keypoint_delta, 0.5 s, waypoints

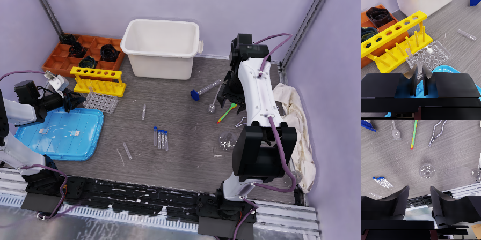R 173 623 446, 12 96 24, 89 0 -45, 51. L -410 743 579, 69 25 68, 69 7 -72, 11. Camera 828, 0 85 53, 100 0 0

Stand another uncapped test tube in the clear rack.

R500500500504500498496500502 L498515505494504505509507490
